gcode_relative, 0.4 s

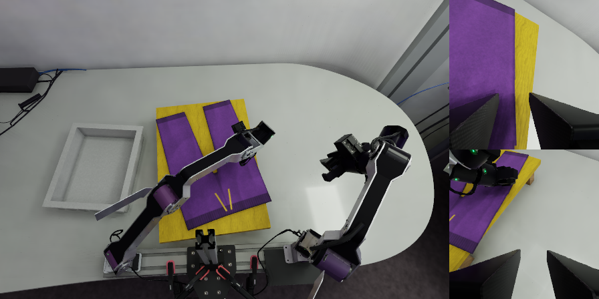R 235 -352 271, 49 31 -82, 55 -83 1, 31. L 414 -133 125, 69 -5 -72, 27 -91 32, 36. Camera -100 -25 1004, 46 -3 -89, -5 -100 1

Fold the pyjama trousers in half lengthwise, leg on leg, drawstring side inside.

T1 G91 G1 X0.0 Y0.0 Z0.0 A0.0 B0.0 C0.0 S31.3
T2 G91 G1 X1.7 Y-0.7 Z-2.9 A-0.6 B-0.7 C0.4 S13.4
